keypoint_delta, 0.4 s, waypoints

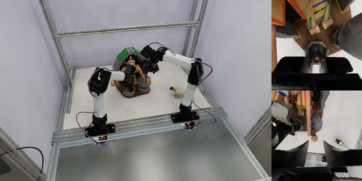R 98 765 997, -16 80 58, 95 -4 31, 53. L -61 926 1027, 5 75 66, 99 4 -13, 11. Camera 999, 0 69 73, 100 0 0

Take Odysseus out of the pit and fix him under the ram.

R500500500496500499505500502 L501468487491496505512498502
